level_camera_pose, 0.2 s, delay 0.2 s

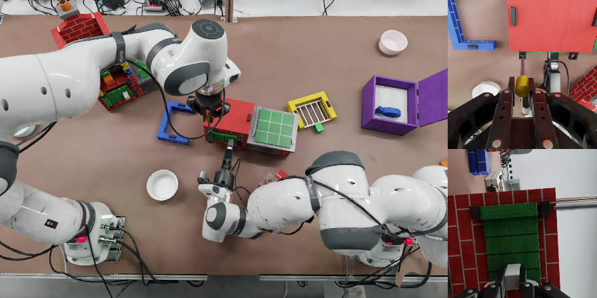R 28 967 349, 18 -1 98, 2 -100 -2, 19. L -49 796 380, -5 99 -12, 98 2 -20, 19. Camera 1063, 0 95 32, 100 0 0
R507742337518499598502400498019 L488699345495599488598502480019

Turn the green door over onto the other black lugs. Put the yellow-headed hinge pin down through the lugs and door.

R507741337518499598502400499000 L488699345495599488598502480000
